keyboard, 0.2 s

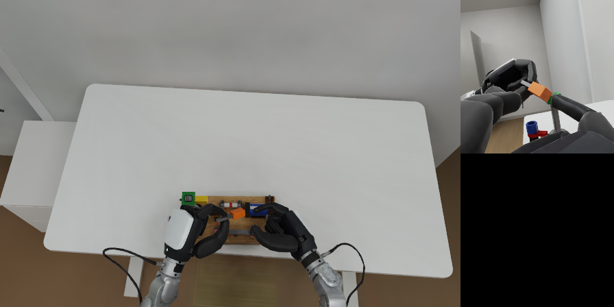R 66 965 309, -94 -27 20, 16 16 97, 33, tips -11 87 192, -12 137 196, -17 98 120, -37 101 116, -58 103 121. L -11 954 312, 84 21 50, -22 -71 67, 6, tips -6 93 192, -6 115 196, 5 92 124, 26 97 121, 46 101 126. Camera 1193, 0 89 45, 100 0 0

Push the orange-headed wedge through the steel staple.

R> r1 s1 i2 l3 z7 thumb 0 -1 0 L> x6
